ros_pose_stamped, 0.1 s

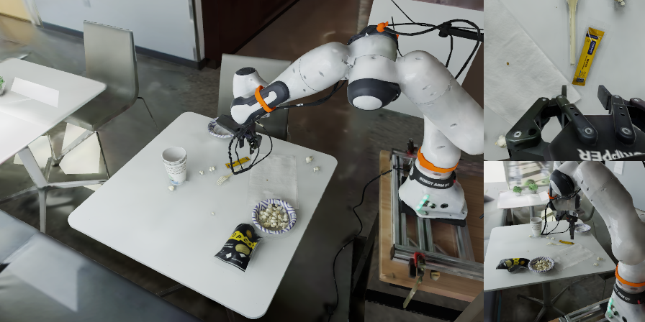R 647 -55 62, 0 0 -100, 90 -44 0, 53. Camera 315 995 997, 24 -70 -67, -95 -31 0
pose: {position: {x: 0.6468, y: -0.0546, z: 0.0617}, orientation: {x: -0.849, y: -0.528, z: 0.001, w: 0.001}}
gripper: {position: 0.0533}

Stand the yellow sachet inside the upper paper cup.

pose: {position: {x: 0.6554, y: -0.0525, z: 0.0341}, orientation: {x: -0.849, y: -0.528, z: 0.000, w: 0.001}}
gripper: {position: 0.0541}
